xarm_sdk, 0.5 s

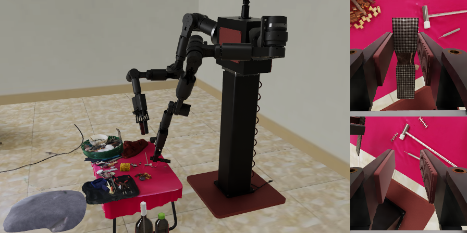R 456 -166 168, -2 48 -87, 33 -82 -46, 29. L 450 24 89, 11 -37 -92, -34 -89 32, 27. Camera 941 1677 956, -32 -88 -34, -94 34 0
right.set_servo_cartesian([456.1, -166.2, 167.5, -152.1, -8.1, 17.6])
right.set_gripper_position(292)
left.set_servo_cartesian([449.8, 24.0, 89.2, 161.0, -13.0, -16.3])
left.set_gripper_position(270)

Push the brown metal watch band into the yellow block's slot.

right.set_servo_cartesian([471.2, -105.7, 165.0, -136.1, -17.0, 25.7])
right.set_gripper_position(290)
left.set_servo_cartesian([485.3, 25.8, 116.2, 143.9, -9.3, 24.0])
left.set_gripper_position(239)
